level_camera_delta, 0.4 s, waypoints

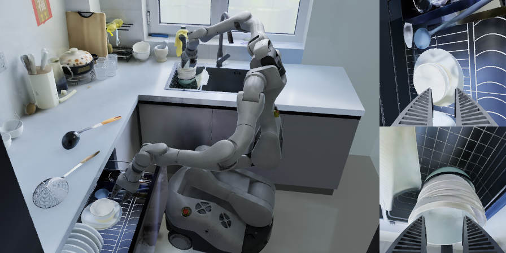R -13 1067 2306, -10 82 57, -98 0 -18, 69. L -340 1235 1200, -47 88 9, 86 48 -19, 41. Base. Camera 1109, 0 56 83, 100 0 0

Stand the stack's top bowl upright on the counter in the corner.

R505459495500500501520 L516464526499499501501 B500500499
